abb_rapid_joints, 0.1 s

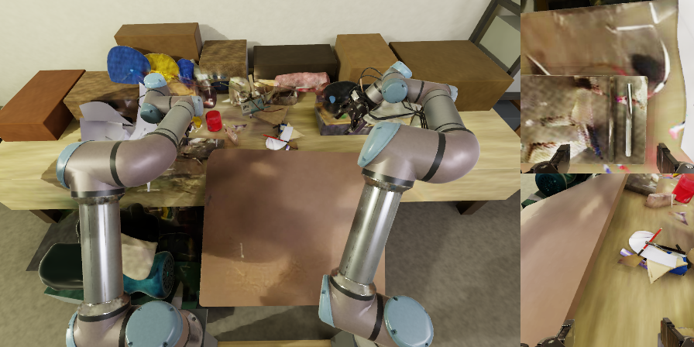R joints 69 -48 59 -88 -59 51, 762 -309 161, 0 55 -84, 97 22 14, 88. L joints 90 -42 58 -111 -91 6, 818 432 81, 10 -2 -99, 10 100 -1, 88. Camera -108 36 922, 63 1 -78, -1 -100 -2
T_ROB_R: MoveAbsJ [69.0,-48.2,59.0,-87.5,-58.9,51.0], vmax, fine, tool0;
T_ROB_R: g_MoveTo 87.6;
T_ROB_L: MoveAbsJ [89.7,-41.7,58.0,-111.5,-90.6,6.1], vmax, fine, tool0;
T_ROB_L: g_MoveTo 87.5;

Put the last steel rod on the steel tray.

T_ROB_L: MoveAbsJ [89.5,-41.7,57.9,-111.4,-90.5,5.9], vmax, fine, tool0;
T_ROB_L: g_MoveTo 87.3;
